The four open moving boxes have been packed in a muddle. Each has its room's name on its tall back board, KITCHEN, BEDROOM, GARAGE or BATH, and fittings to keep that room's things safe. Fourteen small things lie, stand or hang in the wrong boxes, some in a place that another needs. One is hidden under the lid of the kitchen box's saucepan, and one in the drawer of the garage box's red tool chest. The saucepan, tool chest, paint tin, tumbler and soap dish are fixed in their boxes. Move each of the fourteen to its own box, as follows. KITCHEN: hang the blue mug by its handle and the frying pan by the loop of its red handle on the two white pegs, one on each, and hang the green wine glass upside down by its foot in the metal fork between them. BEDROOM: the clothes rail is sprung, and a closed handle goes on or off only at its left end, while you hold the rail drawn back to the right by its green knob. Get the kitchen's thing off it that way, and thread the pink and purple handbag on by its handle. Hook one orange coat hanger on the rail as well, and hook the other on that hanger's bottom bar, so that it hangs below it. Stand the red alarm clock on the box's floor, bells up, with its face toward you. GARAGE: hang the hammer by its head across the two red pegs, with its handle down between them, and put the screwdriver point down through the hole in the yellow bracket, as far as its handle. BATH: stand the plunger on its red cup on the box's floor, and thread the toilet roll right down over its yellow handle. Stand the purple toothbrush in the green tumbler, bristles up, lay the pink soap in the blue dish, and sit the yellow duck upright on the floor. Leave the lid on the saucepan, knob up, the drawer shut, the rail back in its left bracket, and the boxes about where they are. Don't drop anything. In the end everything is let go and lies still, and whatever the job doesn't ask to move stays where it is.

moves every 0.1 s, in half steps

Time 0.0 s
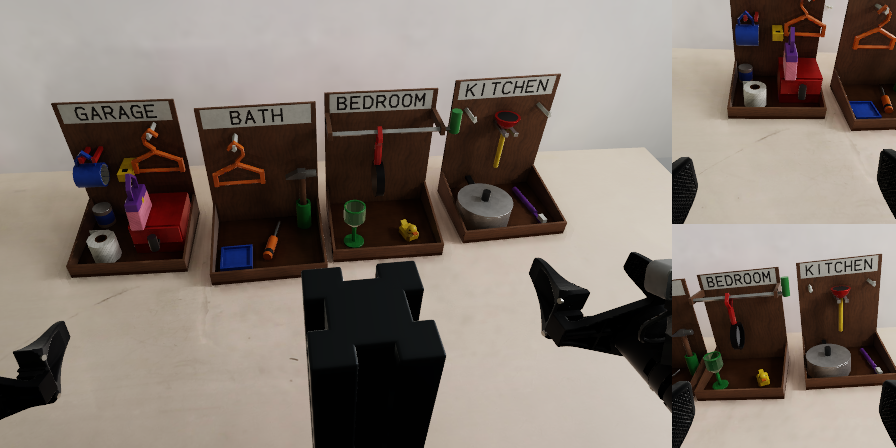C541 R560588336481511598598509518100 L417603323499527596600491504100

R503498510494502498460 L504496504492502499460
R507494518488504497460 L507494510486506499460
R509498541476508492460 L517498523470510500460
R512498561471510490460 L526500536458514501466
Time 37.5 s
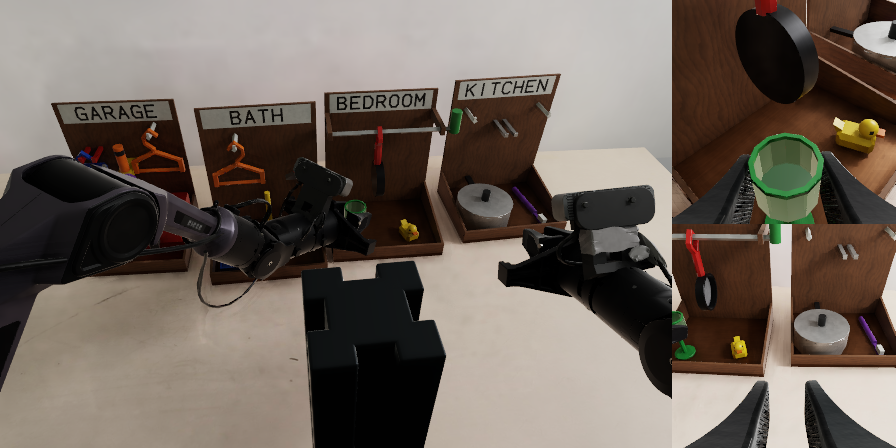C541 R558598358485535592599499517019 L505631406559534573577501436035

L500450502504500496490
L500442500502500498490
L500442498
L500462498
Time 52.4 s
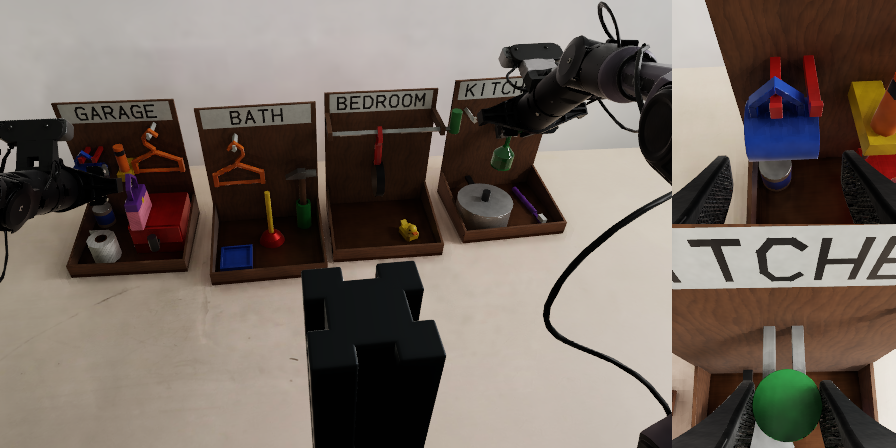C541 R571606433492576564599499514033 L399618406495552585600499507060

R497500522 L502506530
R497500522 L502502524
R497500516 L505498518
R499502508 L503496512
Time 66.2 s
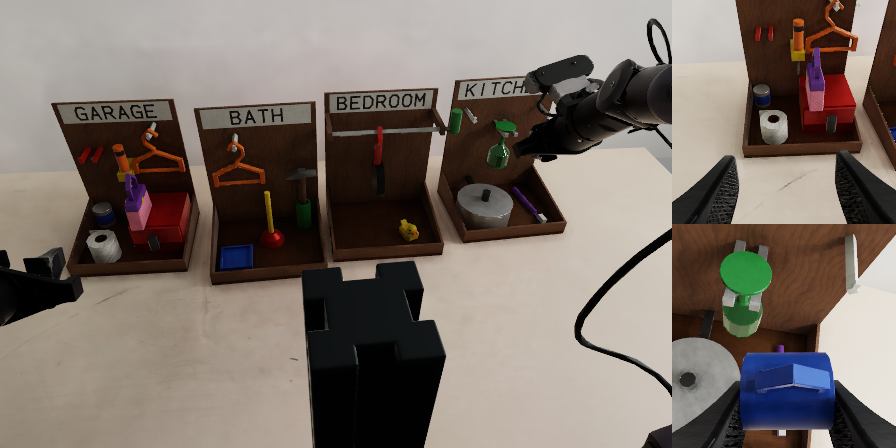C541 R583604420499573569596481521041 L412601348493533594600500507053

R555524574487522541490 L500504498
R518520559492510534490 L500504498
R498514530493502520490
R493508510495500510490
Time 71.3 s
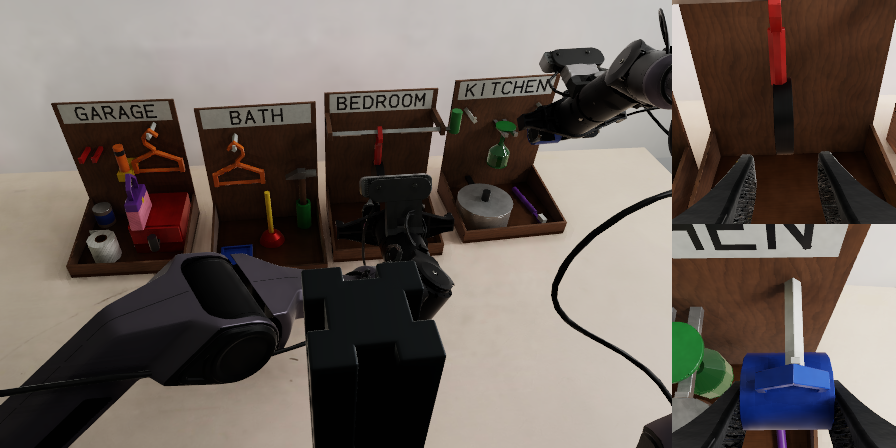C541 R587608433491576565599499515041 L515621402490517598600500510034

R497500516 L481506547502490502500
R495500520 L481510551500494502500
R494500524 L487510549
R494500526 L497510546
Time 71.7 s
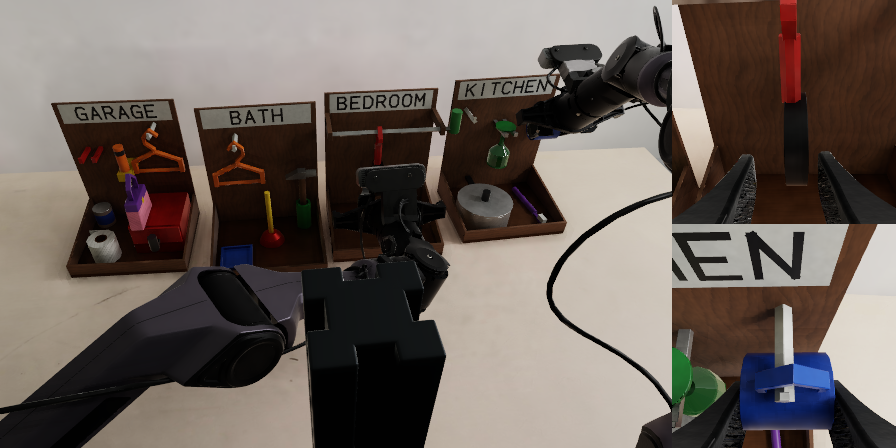C541 R587608436492576565599499514041 L512622410485515598599500515034

R495502516 L502510536
R496502506 L504508528
L505504516
L503502508
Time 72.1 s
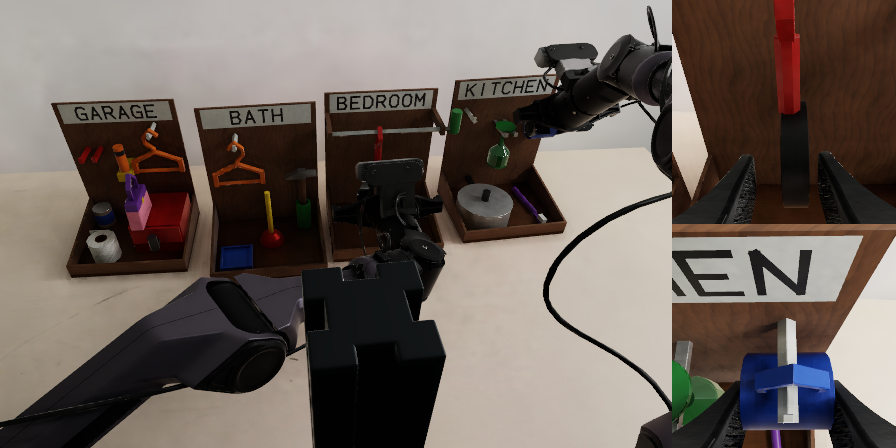C541 R586608438492576565599499515041 L512622413485515598599501515034

R498506500 L504502504
R498512500 L504502504
R498512500 L504502504
R498512500 L504502504500502500473
R498508500 L504502504500502498473
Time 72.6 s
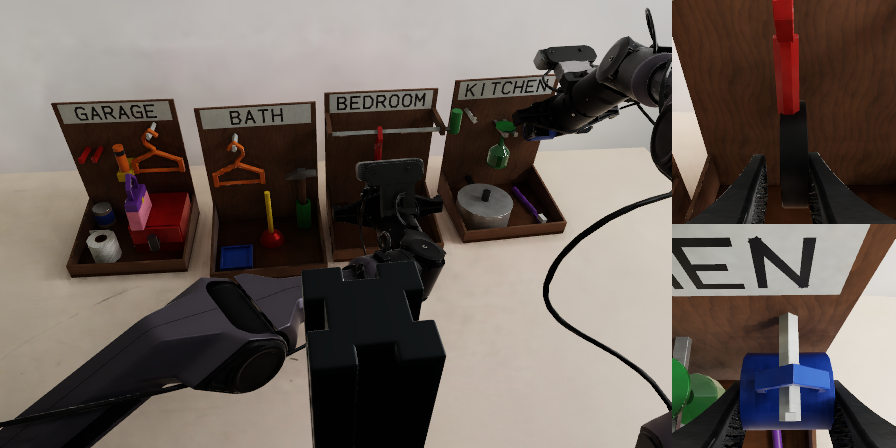C541 R586609437491576564599499515041 L512622413485515598599501515017

R498506502 L502502502500502500486
R498504502
R498504502 L500502502500502500495
R498504502 L500502502500502500495
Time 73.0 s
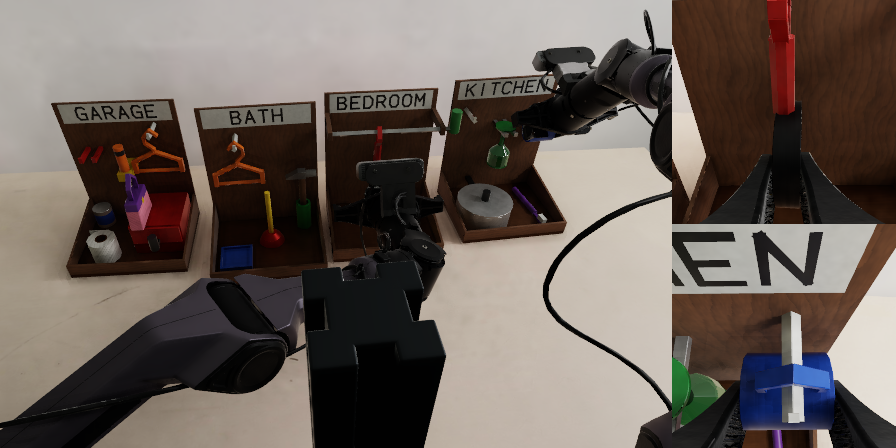C541 R586609438491576564599499515041 L512622414486515598599501514013

hold
hold
hold
hold
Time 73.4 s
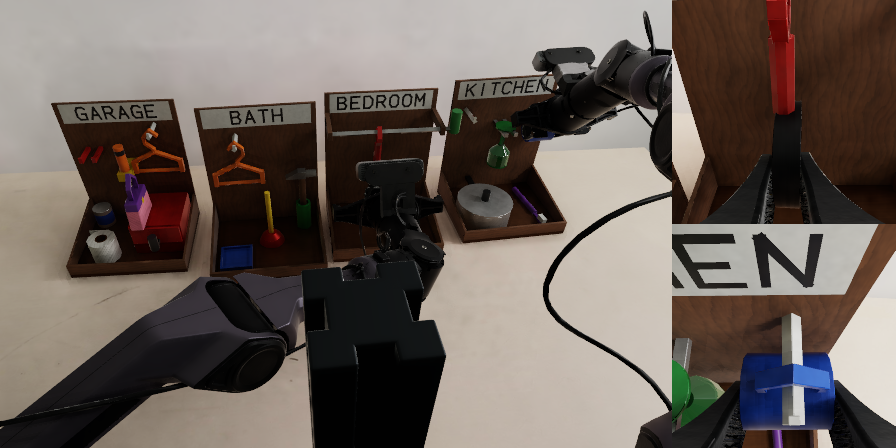C541 R586610438491576565599499515041 L513622414486515598599501514013

L502496500
L500490498
L500484498
L500484500
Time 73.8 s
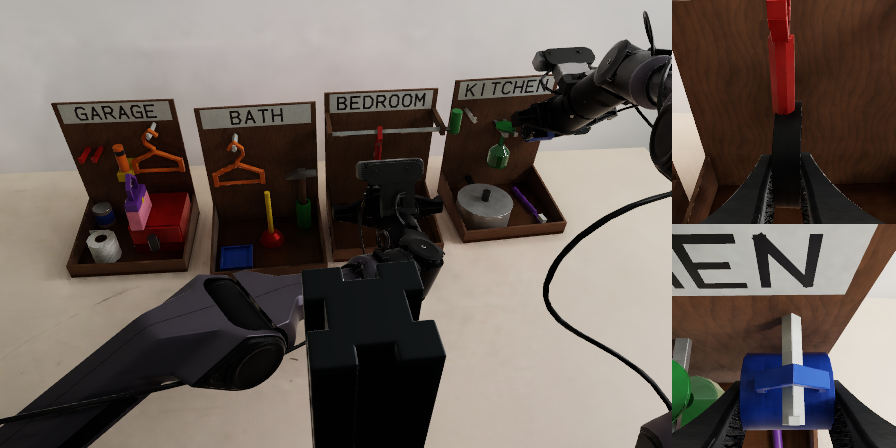C541 R586610438491576565599499515041 L513622413487516598599501513013

L500484500
L498486500
L498486502
L498486502
L498486502
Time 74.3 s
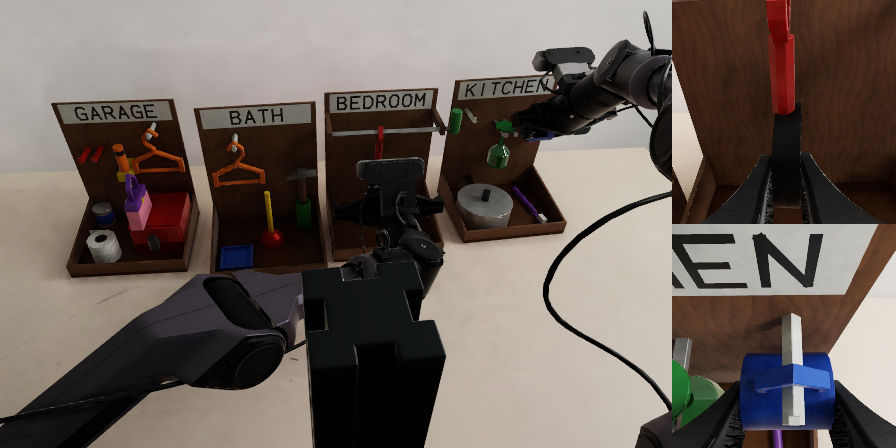C541 R586610438491576565599499515041 L513622413487516598599501513013

L498486500
L498488500
L500490500
L500492502
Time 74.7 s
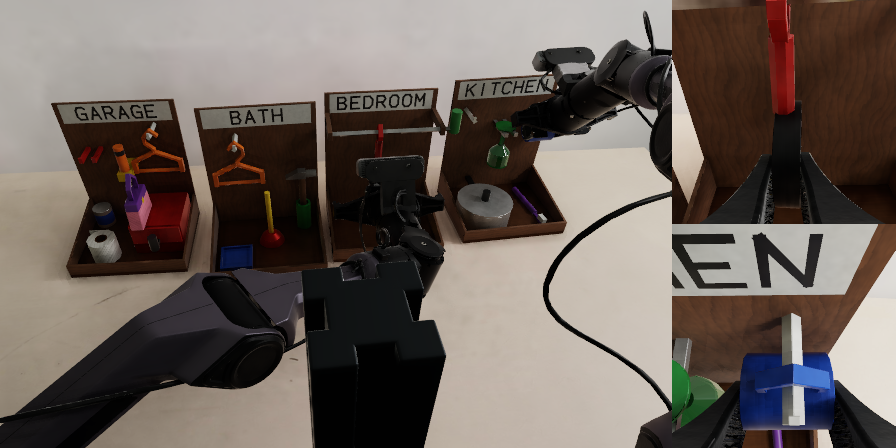C541 R586610438491576565599499515041 L513621413487516598599501513013

L498494502
L498496500
hold
hold
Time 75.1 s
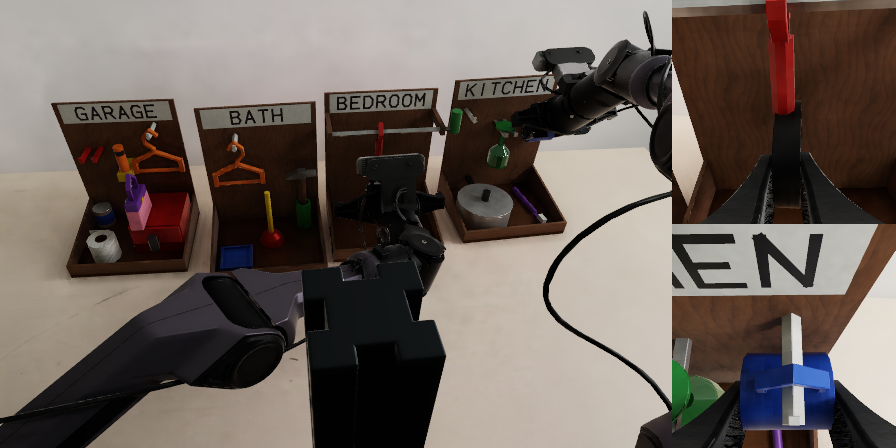C541 R586610438491576565599499515041 L513621414487516598599500513013

R500500500500500500519 L490496499
R500500500500500500519 L482494497502500500490
R500498500500500500513 L466496496
R500496502 L452496495
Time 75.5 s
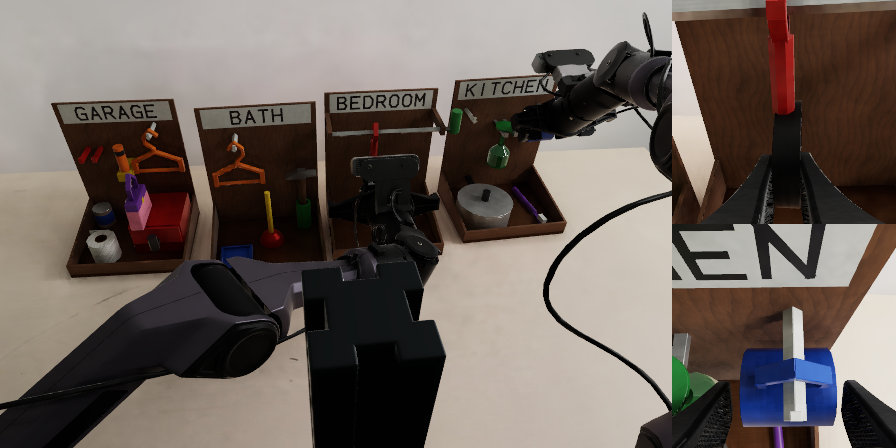C541 R586610437491576564599499515059 L510620412487516598599501513013

R506482492 L442502494
R511466485 L440506494500500500490
R508454470 L462504496
R505440460 L484502499
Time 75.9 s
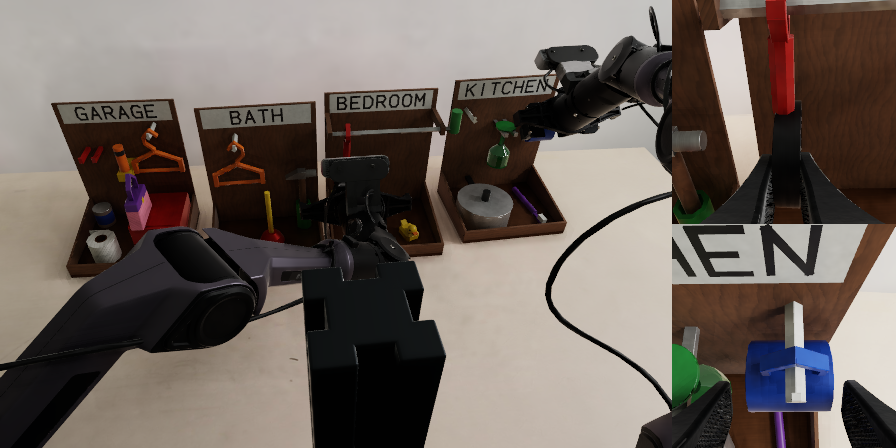C541 R586607435491576564599499515059 L500621412485516598599502515013

R489434451502494500500
R474432444500490500500 L506502496
R440432440498478500474 L506502496
R410436440496468500474 L504504496
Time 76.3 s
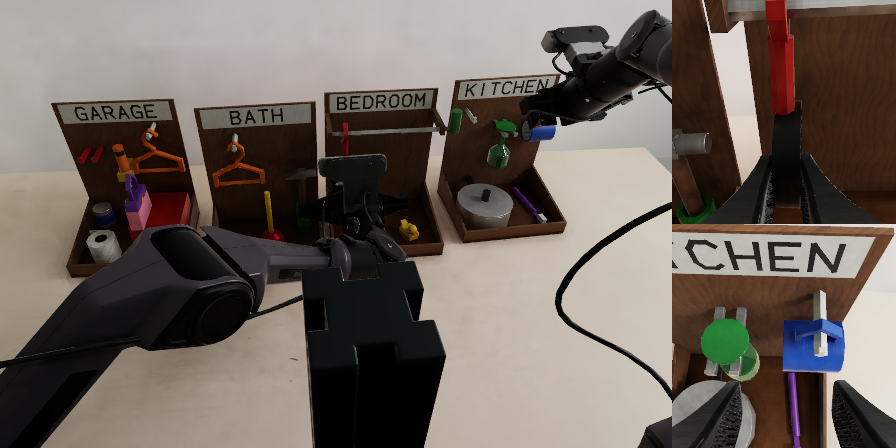C541 R581597427487577563598499521042 L500620412485516598599501514013

R384438440496458500485 L504502496
R370440440498454500500 L504502498
R370444440498452500500 L504500498
R374446440500452500500 L504500498
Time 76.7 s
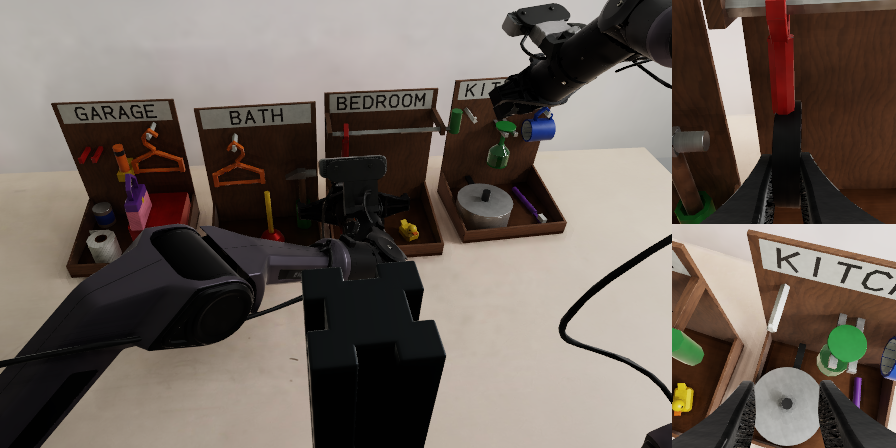C541 R561588418472578557589499545033 L500621412486516598599501514013

R401458458502462500500
R428468473504472500500
R463480488502486500500
R484484495502494500500
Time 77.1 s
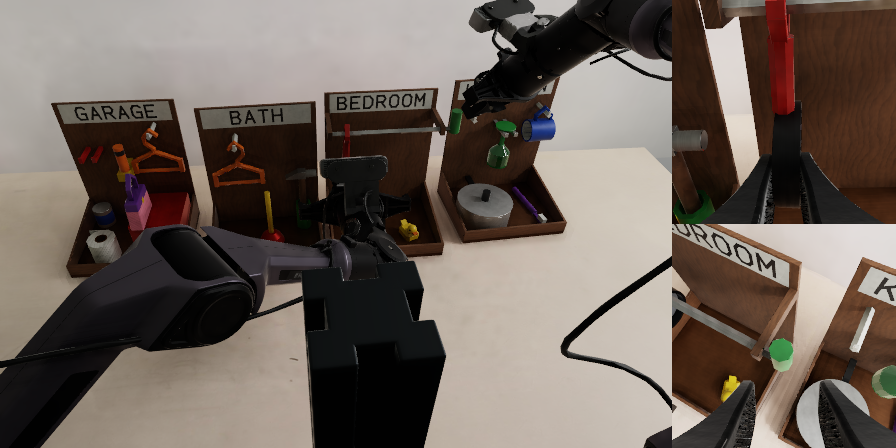C541 R549585414464578552582500558033 L500621412486516598599501514013

R494484498
R498484500
R498484500
R498484500
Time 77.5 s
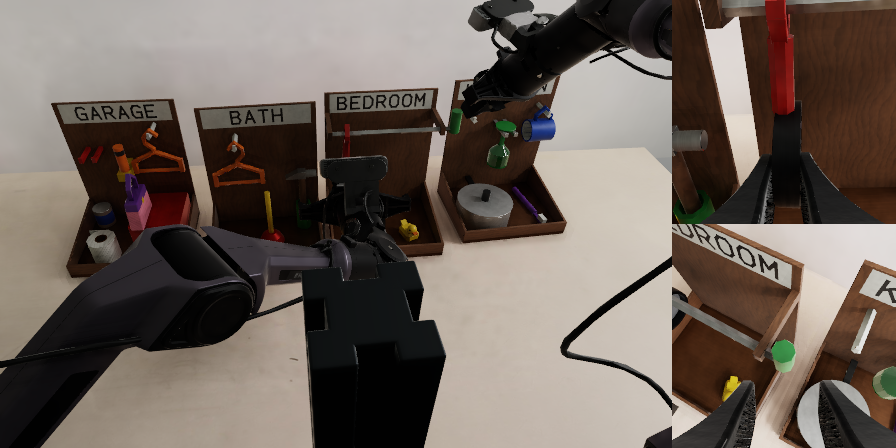C541 R549585414464577552582499558033 L500621412486516598599501514013

R498486498
R498490498
R498492500
R498496500
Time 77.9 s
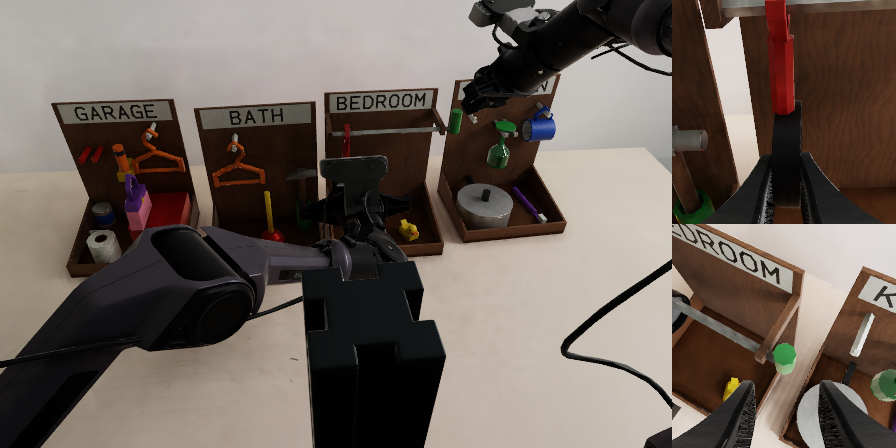C541 R549583414464577552581499558033 L500621412486516598599501514013

hold
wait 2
R495516518502502500500
R488532537504502500500
R483546547
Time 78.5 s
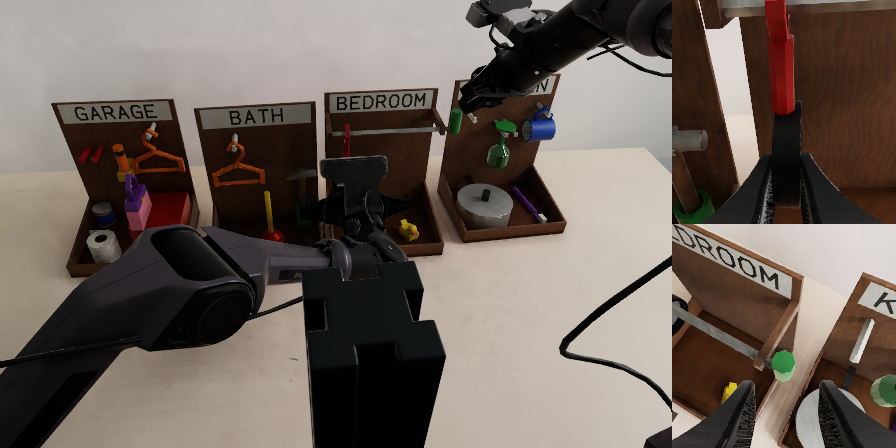C541 R548585416464576553581498558033 L500621412486516598599501514012

R479558549
R482548535
R486534523500500500500
R493518512
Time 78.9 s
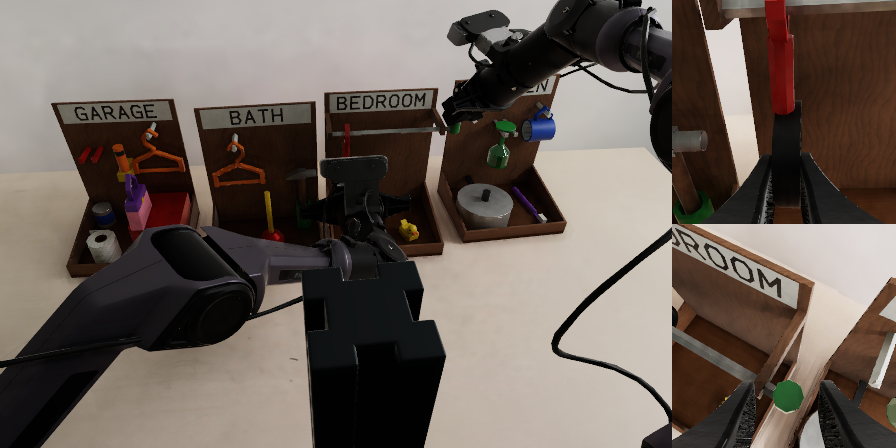C541 R544592420463577552581499559033 L500621412486516598599501514012

R498510504
R502508504
R502508504
R502510504500502500473
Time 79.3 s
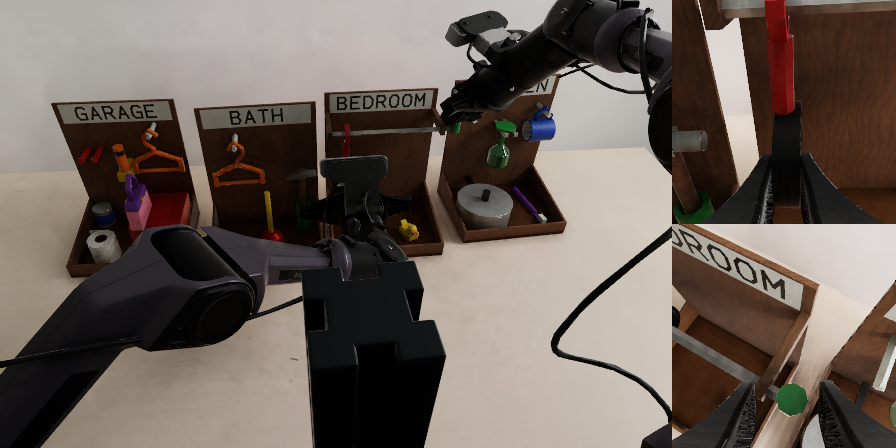C541 R544592420463577552581499559027 L500621412486516598599501514012

R502510504500502500473
R502508504500502500486
R502508504500502500492
R502508502498502500492
R502508502498502500492
R502508502
R502506502
R504506502
R502506502
R520508501
R536510498496502500490
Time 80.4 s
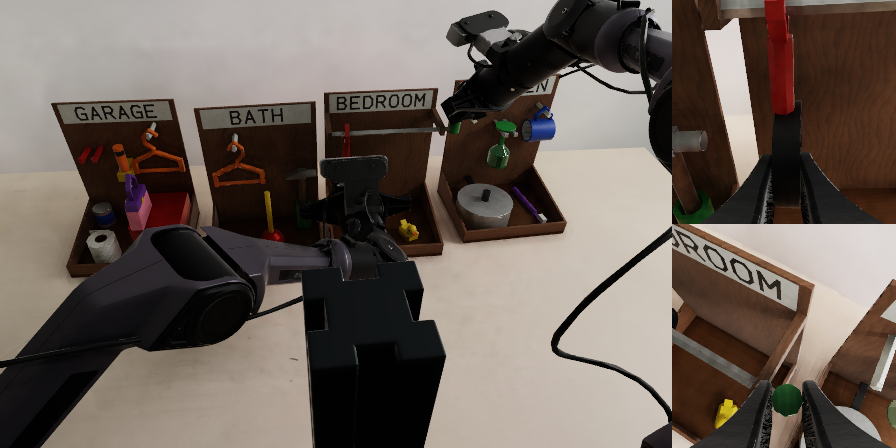C541 R544592420463576553581499559016 L500621412486516598599501514012

R554510499
R570510500
R566508502
R554506503498500500490
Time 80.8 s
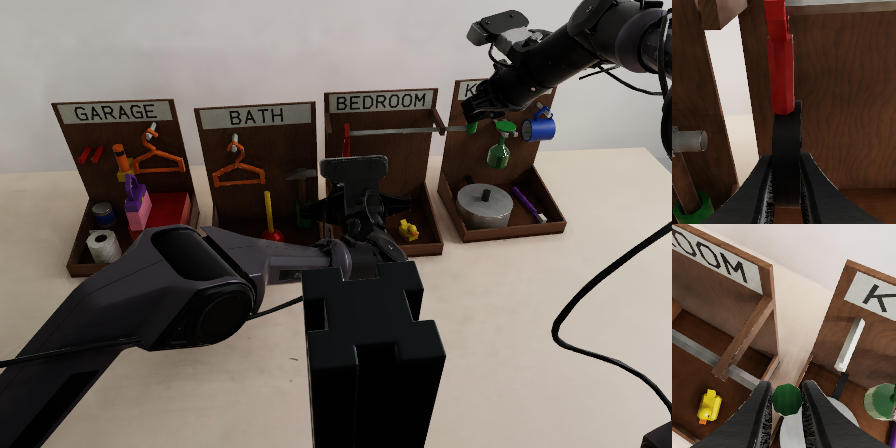C541 R551592420463576553581499558016 L500621412486516598599501514012

R534506504
R522506503
R514504503
R514504503
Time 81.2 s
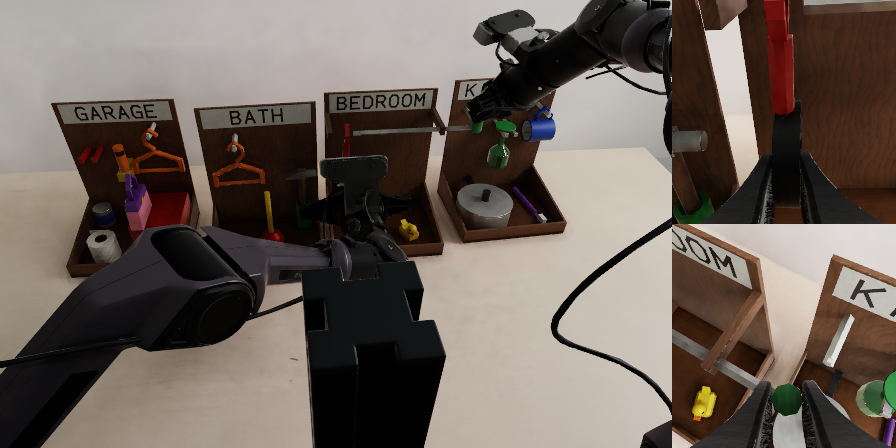C541 R553592421463576553581499559016 L500621412486516598599501514012

R516506501
R516506501
R516506501
R516506501
R514506501
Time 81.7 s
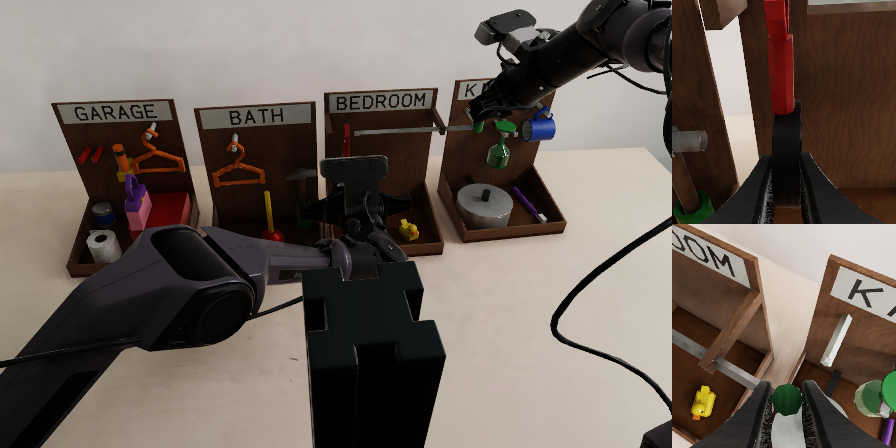C541 R553592421462576553581499559016 L500621412486516598599501514012

R512504501
R508504501
R504504500
R502504500
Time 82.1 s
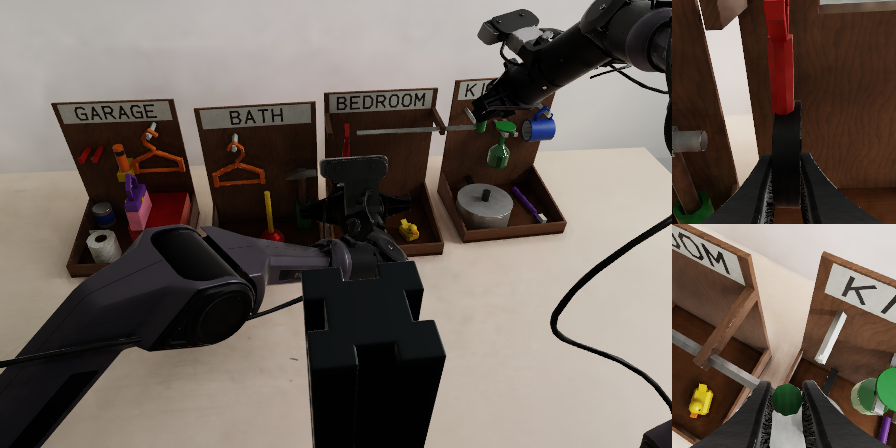C541 R554592421462576553581499559016 L500621412486516598599501514012

R502504498
R502504498
R502504500 L505496484
R502504500 L510494471502498500490
R502504498 L511496451
R502504498 L506496438
R502504500 L498502442
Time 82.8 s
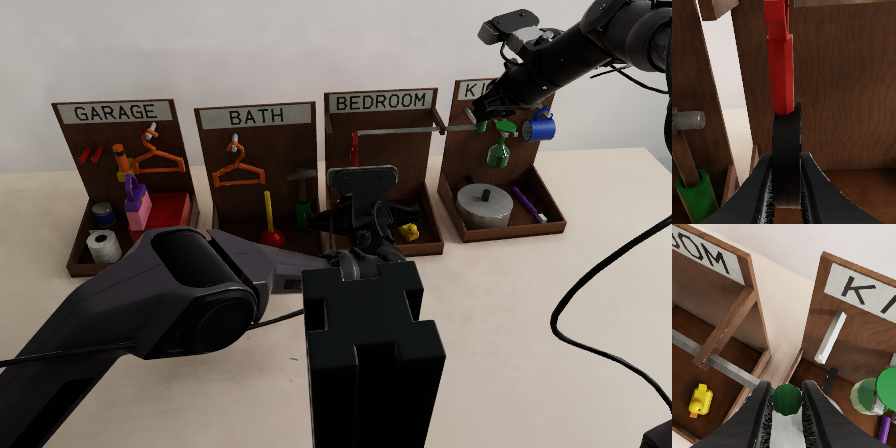C541 R554592421462576553581499559016 L503621405487515598599502512012

R502504500 L491504449498498498490
L488502469
L489498483
L490496493
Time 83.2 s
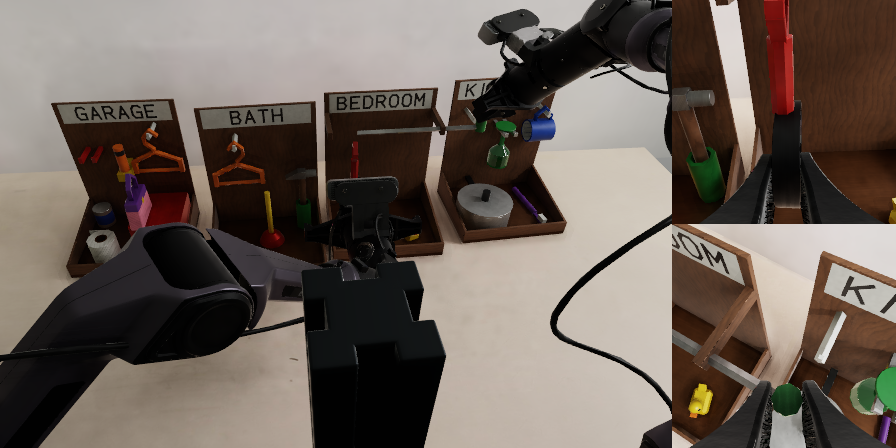C541 R554592421462576553581499559016 L503621400488517598599501512012

R502504498 L490496495
R502504498 L490496495
R502504500 L490496495
R502504498 L492498495
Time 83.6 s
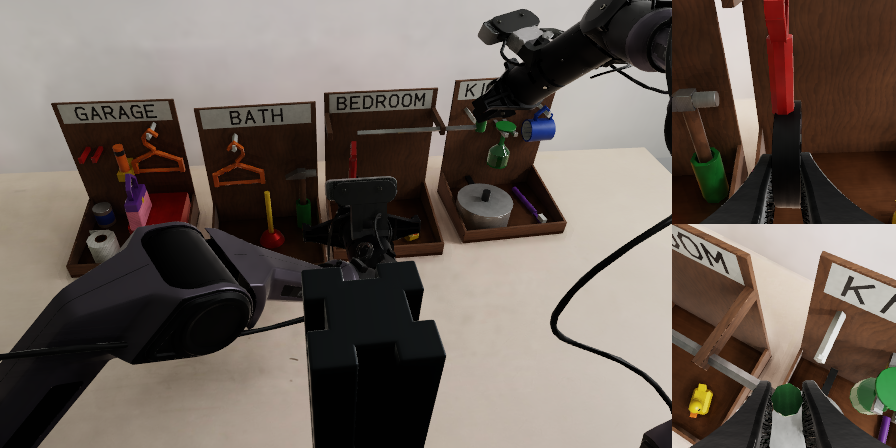C541 R554592421462576553581499559016 L502621400487516598599501513012

R500504498 L494498498
R500504498
R502504500
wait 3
R488504497500502498490 L494502496500506504490
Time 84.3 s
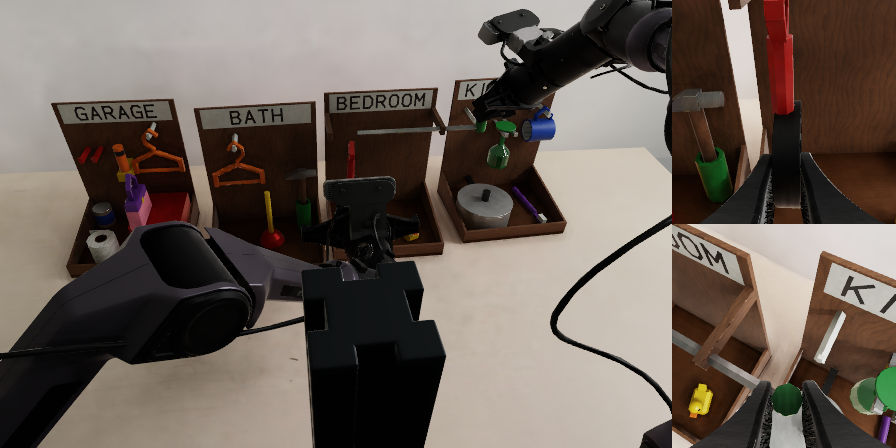C541 R554592421462576553581499559016 L502621400487516598599501513012

R478504495 L488506493500512506490
R464504494 L477504477501524512490
R458504493 L470502462501536516490
R458504493 L467500446497546514490
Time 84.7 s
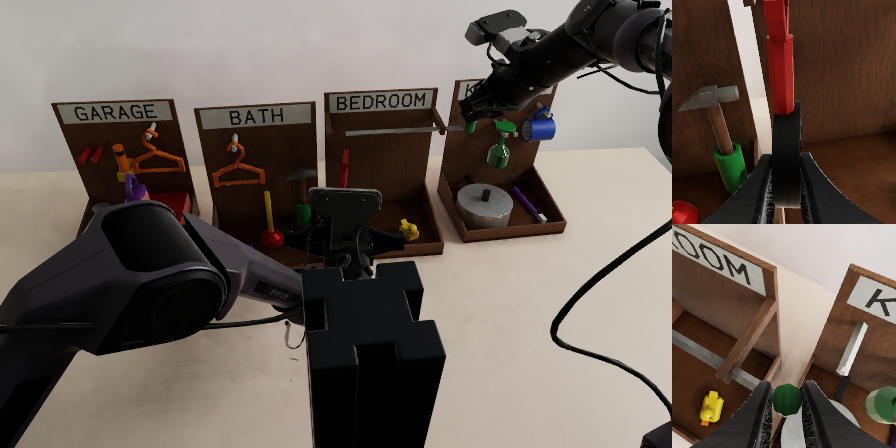C541 R549592421463576553581499559016 L497621394498515599600509500012

R458504495 L466500436495552510490
R466504496 L465500426490554501490
R474504494 L463500419486556495490
R486504497 L461502415479554489490
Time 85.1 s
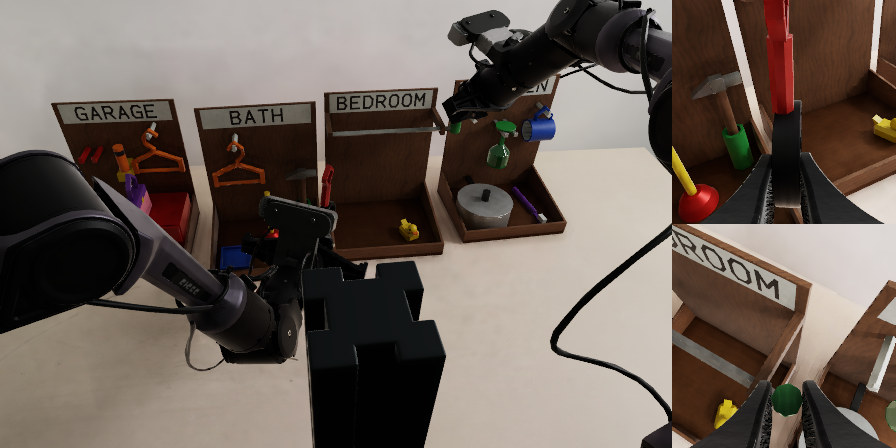C541 R544592420463576553581499559016 L489619382527520594595509471012

R494506498500500500490 L462502411475552486490
R496506498498500500518 L462500411473546482490
R496506498500500500518 L462498411471542480490
R496504498500500500513 L473500426475532484490
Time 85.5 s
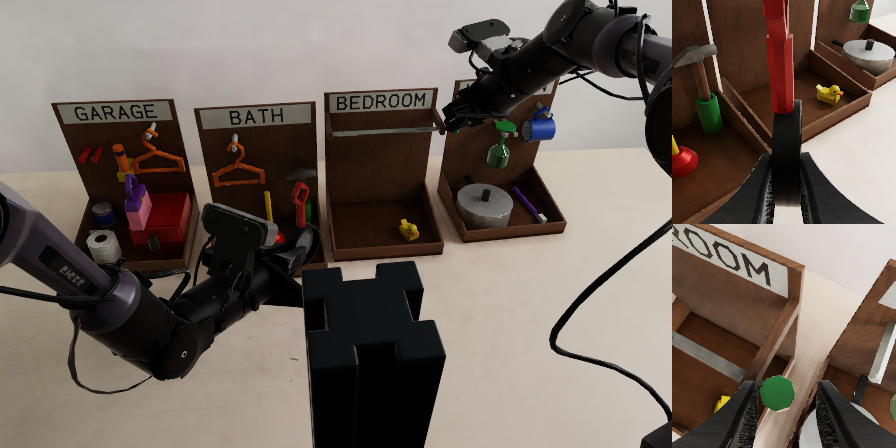C541 R546596420464578551583501556032 L483617368552527581585493448012

R490488497504496498500 L484500439481526489490
R486476499506494498500 L494504466488514495490
R486476499506494498500 L497506484494506498490
R488478499506496500500 L496508496
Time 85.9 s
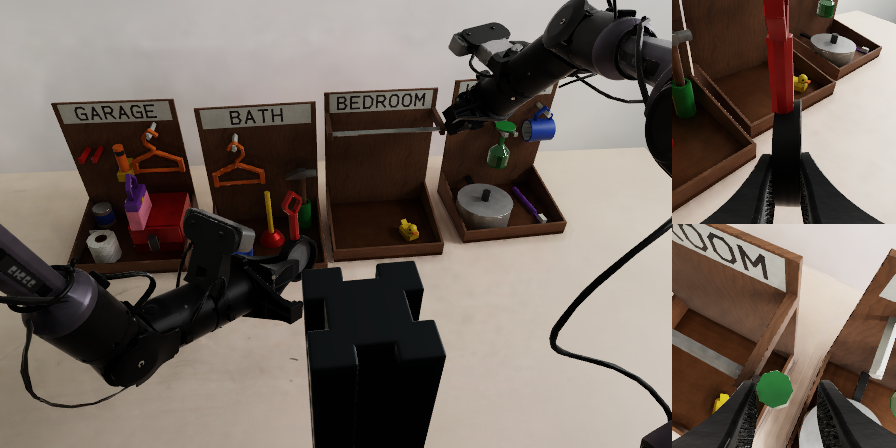C541 R546596420464578551582501557032 L482616362560529575580486442012

R492480499 L496510500
R494486500 L496508502
R496492500 L496506502
L496506502
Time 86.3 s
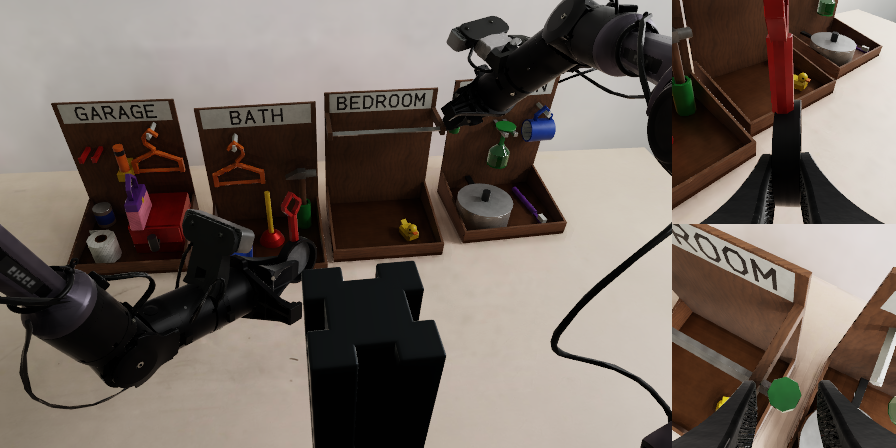C541 R545594420464577552582499558032 L482616362560529575580486442012

L498506502
L500506502
L500504500
L500504500
hold
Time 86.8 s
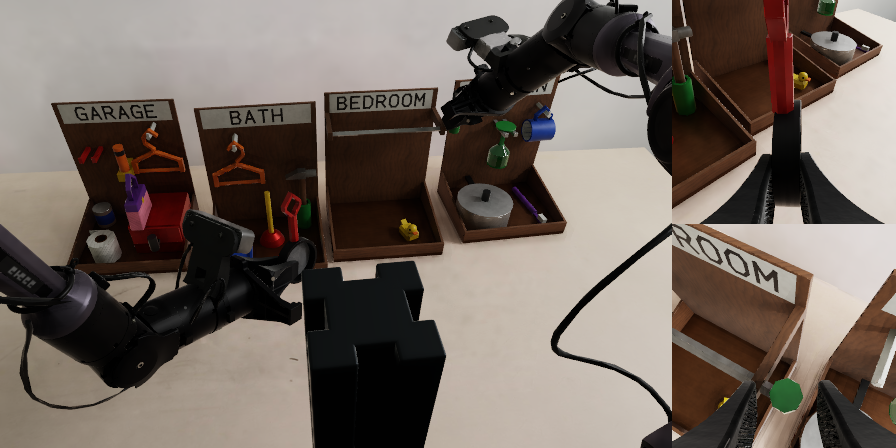C541 R544593420463577552582500558032 L482617362560530575580486442012

hold
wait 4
R508498493496500500500
R519496485
R522476475
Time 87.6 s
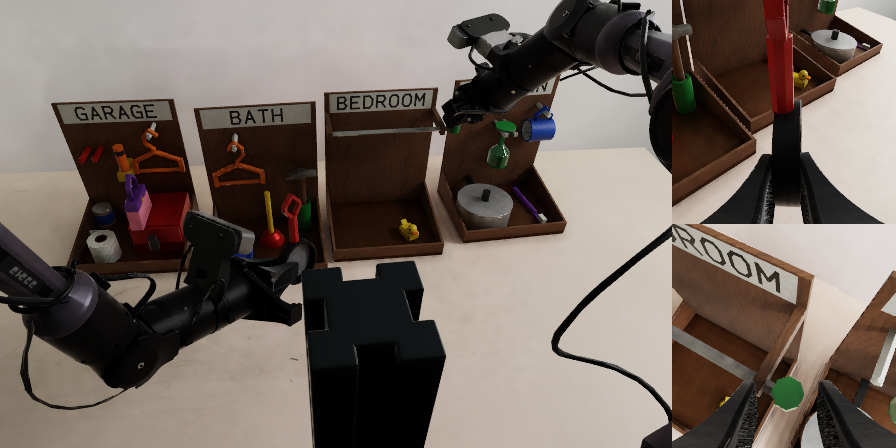C541 R545592419463577553581499558032 L482617362560530575580486442012

R524458469500502498500
R505464448500506496500
R488478433502510494500
R457510415508514493493
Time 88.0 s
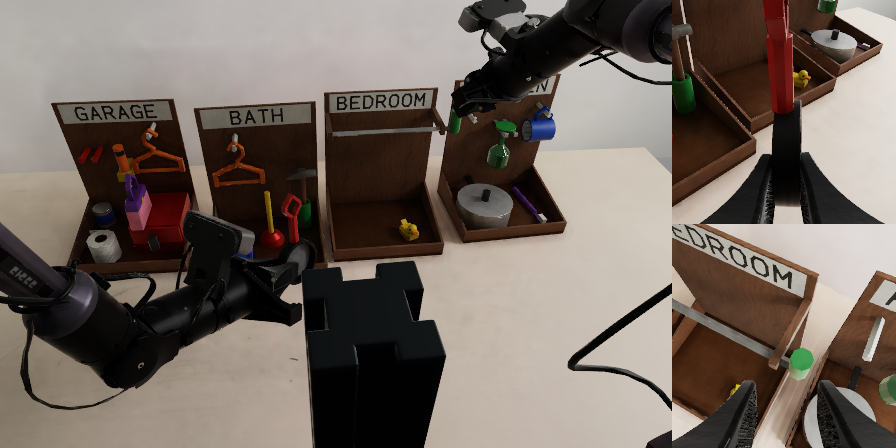C541 R545584411466575556583496555031 L482617362560530575580486442012

R426530407519516491493
R406540400528510496500
R402538400536504502500
R398534399539492513500
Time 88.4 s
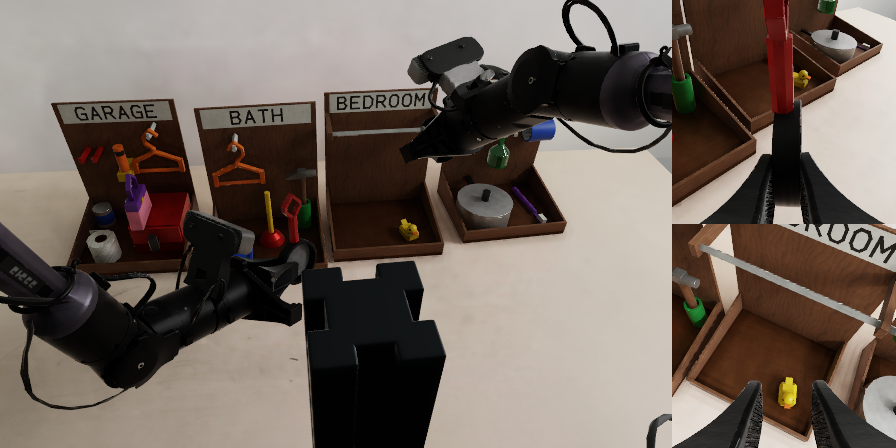C541 R528590393469567568585488551026 L482617362560530575580486442012

R396530399541484523500
R404526410534478528500
R428518433520480525500
R421516427516472531500
